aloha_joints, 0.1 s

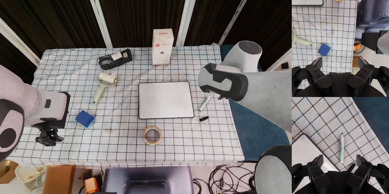R joints -7 17 -2 -125 2 142 -19, 556 -333 116, 1 1 -100, -60 -80 -2, 78. L joints 1 -41 1 -153 1 112 44, 332 261 318, 1 0 -100, -100 -4 -1, 85. Camera 198 -31 836, 42 3 -91, 2 -100 -2
[0.018, -0.715, 0.017, -2.665, 0.012, 1.957, 0.768, 1.00, -0.114, 0.301, -0.037, -2.181, 0.042, 2.487, -0.330, 0.91]

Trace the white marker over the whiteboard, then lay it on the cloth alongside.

[0.018, -0.715, 0.017, -2.665, 0.012, 1.957, 0.768, 1.00, -0.110, 0.232, -0.045, -2.192, 0.021, 2.424, -0.317, 1.00]
